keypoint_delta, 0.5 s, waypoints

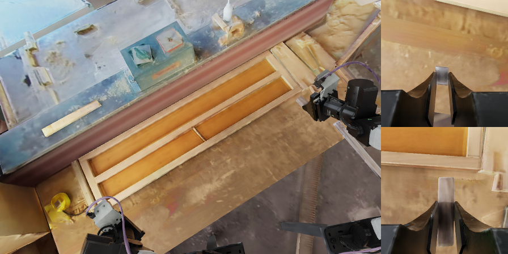R 341 822 360, -46 60 65, 82 1 57, 20. L -256 827 -36, -36 83 42, 74 -1 67, 17. Camera 899, -7 94 33, 100 8 0

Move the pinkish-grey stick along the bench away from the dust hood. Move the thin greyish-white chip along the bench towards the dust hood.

R405507437548500533518500503 L646502600503500499524499526
